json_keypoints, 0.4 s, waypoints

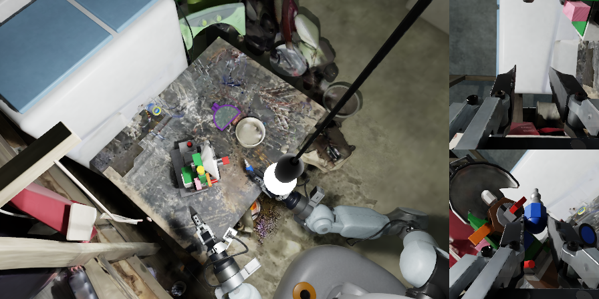R 539 -240 168, 97 -1 23, 16 -69 -70, 20. L 622 -20 242, 90 -44 -1, -1 -1 -100, 31. Camera 483 17 1099, 17 -28 -94, -85 -53 0
{"right": {"points": [422.7, -238.4, 140.5, 536.3, -225.8, 182.0, 542.6, -253.4, 154.0]}, "left": {"points": [513.8, 32.4, 243.0, 621.4, -20.3, 216.9, 622.0, -19.8, 267.5]}}

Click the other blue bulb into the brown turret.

{"right": {"points": [463.8, -154.7, 118.6, 575.8, -162.6, 162.2, 579.2, -174.5, 146.5]}, "left": {"points": [513.8, 32.5, 242.9, 621.4, -20.1, 216.7, 622.1, -19.5, 267.5]}}
